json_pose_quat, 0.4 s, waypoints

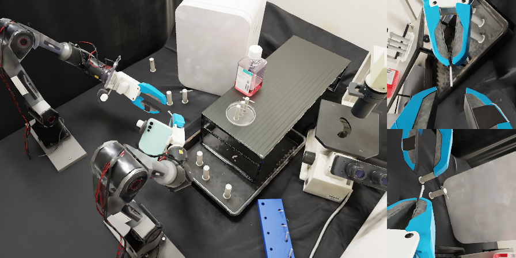R 310 -52 123, 61 73 -29, 53 -12 84, 2. L 309 17 134, 32 -88 -35, -54 13 -83, 30. Camera -108 -562 904, 44 44 -79, 71 -71 0
{"right": {"position": [0.310, -0.052, 0.123], "rotation": [0.056, 0.454, 0.661, 0.594], "gripper": 0.002}, "left": {"position": [0.309, 0.017, 0.134], "rotation": [0.037, 0.332, -0.751, 0.570], "gripper": 0.030}}

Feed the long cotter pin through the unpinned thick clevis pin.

{"right": {"position": [0.314, -0.045, 0.122], "rotation": [0.051, 0.454, 0.655, 0.602], "gripper": 0.000}, "left": {"position": [0.313, 0.018, 0.136], "rotation": [0.029, 0.328, -0.752, 0.571], "gripper": 0.031}}
